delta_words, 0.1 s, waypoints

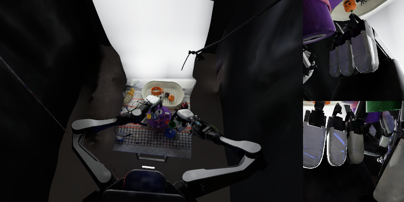R 149 1056 461, -85 50 -17, 19 -1 -98, 46, tips 35 107 72, 37 36 78, 22 74 7, 37 72 -7, 50 71 -23. L 57 1038 540, 62 76 -16, 25 0 97, 70, tips 21 -119 81, 21 -23 83, 19 -76 9, 34 -74 0, 49 -77 -18. Camera 1162, 1 86 52, 100 -1 0

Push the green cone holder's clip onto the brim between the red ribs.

R right 1 away 2 cw 1 tipright 1 close 46t500500500 L left 1 tipaway 0 close 45i500500500
